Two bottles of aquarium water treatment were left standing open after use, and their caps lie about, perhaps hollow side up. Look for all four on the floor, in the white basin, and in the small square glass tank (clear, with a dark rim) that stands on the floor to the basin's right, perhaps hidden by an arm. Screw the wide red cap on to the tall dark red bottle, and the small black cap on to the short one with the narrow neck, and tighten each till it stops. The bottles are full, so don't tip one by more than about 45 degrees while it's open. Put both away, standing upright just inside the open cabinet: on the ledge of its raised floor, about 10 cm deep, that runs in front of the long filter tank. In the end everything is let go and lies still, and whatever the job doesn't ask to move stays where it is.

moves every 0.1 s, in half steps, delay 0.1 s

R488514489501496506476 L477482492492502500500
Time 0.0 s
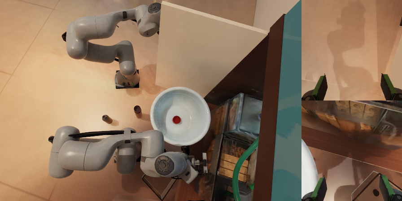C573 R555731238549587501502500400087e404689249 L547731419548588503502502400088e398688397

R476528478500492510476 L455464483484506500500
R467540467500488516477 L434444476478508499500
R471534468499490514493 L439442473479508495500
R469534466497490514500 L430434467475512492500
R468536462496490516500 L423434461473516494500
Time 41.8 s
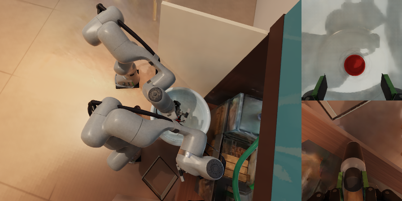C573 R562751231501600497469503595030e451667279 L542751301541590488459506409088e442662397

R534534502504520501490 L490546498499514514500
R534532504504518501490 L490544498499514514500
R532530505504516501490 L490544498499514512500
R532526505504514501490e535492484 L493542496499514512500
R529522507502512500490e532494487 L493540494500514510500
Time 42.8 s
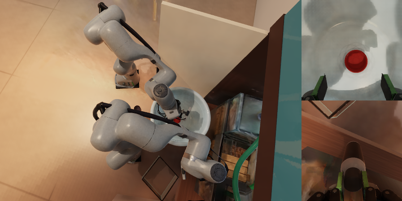C573 R567761228500600498486502599030e461664276 L541755303534593484456501410088e444662399

R521506513 L494534490501512506500
R521502513e514496491 L494532490501512506500
R521500513e512498493 L494532490501512506500
R520498513 L494532490501512506500
R519496515 L496528491501510506500
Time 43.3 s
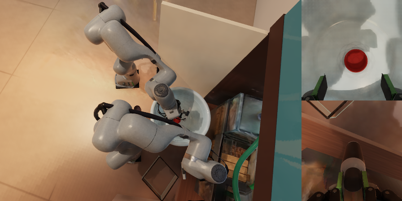C573 R568763228499600499488501599030e462664275 L541756303533593484454501411088e445662399

R515496514 L498520493499506504500
R512500511 L499510496
R504502507
R501502504 L500496500
R499500504 L500492502
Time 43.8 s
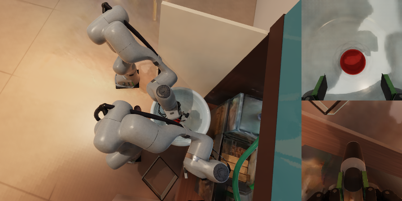C573 R570762229499600500488500599030e463664274 L541760302530594483451499413088e448661398

R497498503 L500494502
R497498503 L500494502
R496498501 L500494502
R496498499 L499494504
R494498499 L499494504
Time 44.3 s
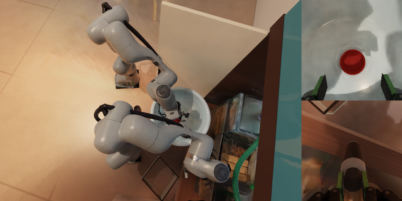C573 R571763229499600500488500599030e464664274 L541760302530594482451499413088e448661398

R495498497 L499494504
R495498497 L499494504
R494498499 L499496504
R496498499 L499498504
L497500503
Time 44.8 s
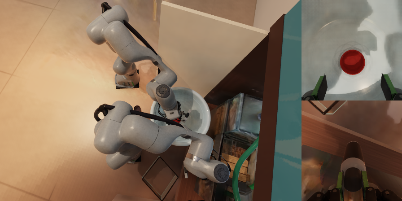C573 R570762229499600500488500599030e464664273 L541759302530594482451499413088e447661398

L497502503
L497504503
L497504503
L497502503
L500502502
hold
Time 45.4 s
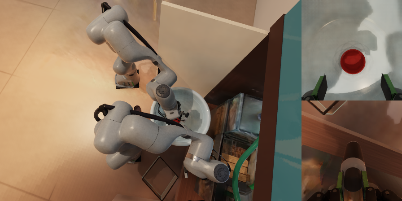C573 R570762229499600500488500599030e464664273 L540759302530594482451499413088e447661398

hold
R499500498 L502506500
R501502496 L502512499
R501506494 L505516497
R503508495 L507520496
R504510493 L510522492
R506510491498498500490e513502507 L513524489
R507512489e517502508 L515526487
